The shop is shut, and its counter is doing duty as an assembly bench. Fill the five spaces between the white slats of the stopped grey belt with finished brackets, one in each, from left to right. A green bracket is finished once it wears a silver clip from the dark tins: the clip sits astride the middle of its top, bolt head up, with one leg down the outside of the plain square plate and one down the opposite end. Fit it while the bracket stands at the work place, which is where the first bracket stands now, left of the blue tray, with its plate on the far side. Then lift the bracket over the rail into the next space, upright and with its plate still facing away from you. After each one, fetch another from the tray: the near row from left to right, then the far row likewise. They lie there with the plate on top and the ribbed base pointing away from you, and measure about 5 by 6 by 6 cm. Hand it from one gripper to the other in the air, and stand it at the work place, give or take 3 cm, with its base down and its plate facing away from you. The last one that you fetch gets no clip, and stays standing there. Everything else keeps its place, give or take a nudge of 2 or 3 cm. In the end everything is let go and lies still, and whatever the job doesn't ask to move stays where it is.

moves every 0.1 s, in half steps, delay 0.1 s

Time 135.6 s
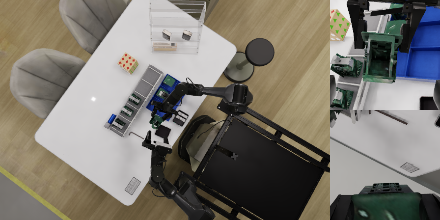C587 R488751251444555438583544465050 L490736230501557582584544469079

L504498521510498479500
R498498497 L504498521510498479500
R499498496 L504498521510498479500
R499498496 L504498521510498479500
L503500519508500480500
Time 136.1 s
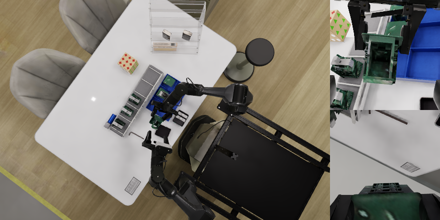C587 R488751251444555438583544464050 L490736230501556583584544469079

L504500517508500483500
L505496511507500488500
L506494508506500491500
L506494508504500492500
L504494507504500492500
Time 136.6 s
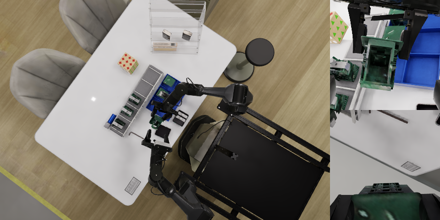C587 R488751251444554437582543464050 L491736232503555583587540470079

L504494507504500492500
L504494507504500492500
L504494507504500492500
L504494507504500492500
L506494508504500492500
L506494508504500492500
L504494507504500492500
L504494507506500494500
L499500520499500498500
L493508533493500504500
L489510545489500509500
L486508548489498512500
